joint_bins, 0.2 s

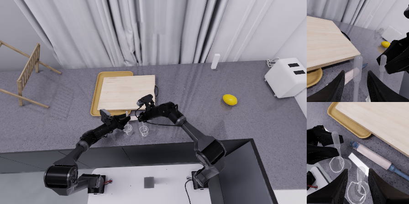R joints 36 94 -81 26 50 -11, 307 19 127, 21 60 -77, 62 -69 -37, 34. L joints -5 80 -32 67 -52 -71, 317 109 110, 59 -77 -23, -64 -62 46, 36. Camera -100 -40 950, 52 -1 -86, -4 -100 -1

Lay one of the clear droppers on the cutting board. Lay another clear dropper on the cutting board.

128 128 128 128 127 128 90 128 128 127 130 128 127 91
